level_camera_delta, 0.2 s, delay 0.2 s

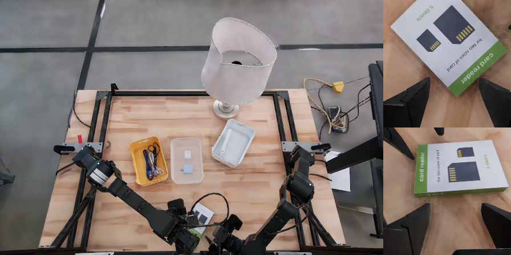R 78 1016 25, -58 72 39, 58 3 81, 55. L -27 1005 50, 29 95 10, 23 3 -97, 53. Camera 1036, 0 90 43, 100 0 0

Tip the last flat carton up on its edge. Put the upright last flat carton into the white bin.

R487509504501499500501 L493501538500531453447
